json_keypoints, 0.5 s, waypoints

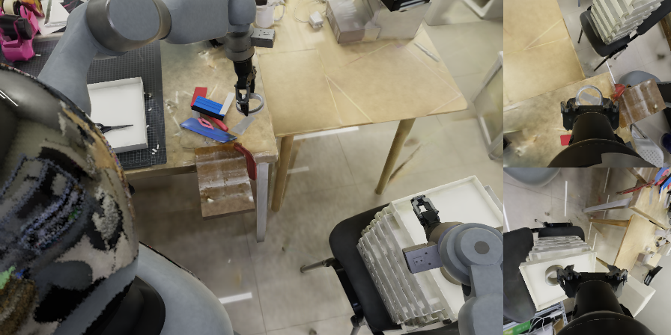R 503 -317 129, 53 16 -83, 54 69 48, 101. L 643 214 81, -3 -16 -99, -94 -34 8, 82. Camera 9 -168 950, 45 26 -86, 51 -86 0
{"right": {"points": [438.6, -336.5, 229.0, 470.2, -358.5, 100.4, 535.3, -275.4, 158.6]}, "left": {"points": [646.8, 233.2, 199.1, 595.3, 196.9, 84.9, 691.0, 231.2, 76.4]}}

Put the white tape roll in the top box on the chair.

{"right": {"points": [427.0, -243.0, 217.1, 467.0, -191.3, 99.6, 528.0, -156.1, 198.8]}, "left": {"points": [598.3, 199.2, 209.7, 558.3, 111.7, 131.8, 614.1, 125.0, 111.9]}}
